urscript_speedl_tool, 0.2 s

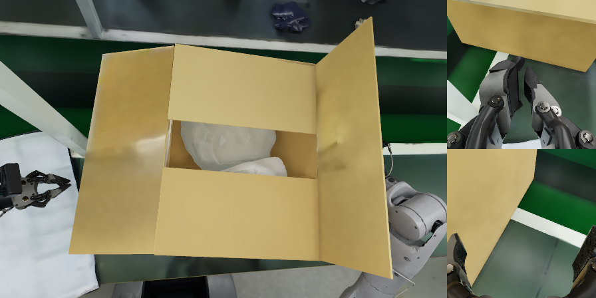R 452 720 173, -35 61 71, 90 1 43, 121. L -274 790 78, 94 20 27, 28 0 -96, 0. Camera 1033, 16 96 23, 99 -17 0

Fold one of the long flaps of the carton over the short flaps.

speedl(in_tool([0.000, 0.000, 0.000, 0.00, 0.00, 0.00]), a=5) # right
rq_move(0) # right
speedl(in_tool([-0.022, 0.021, 0.080, 0.00, 0.00, 0.00]), a=5) # left
rq_move(255) # left
